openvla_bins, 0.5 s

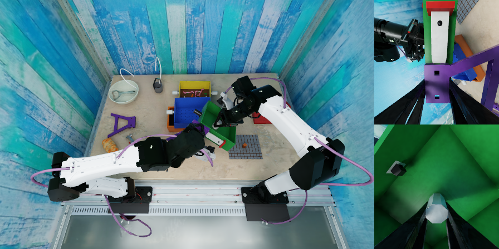R 133 2 734, -57 42 71, 78 -1 63, 26. L 42 19 640, 44 -43 79, -46 65 61, 40. Camera 852, -2 -49 -87

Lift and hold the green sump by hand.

128 128 128 128 128 127 0 132 130 130 129 128 128 0
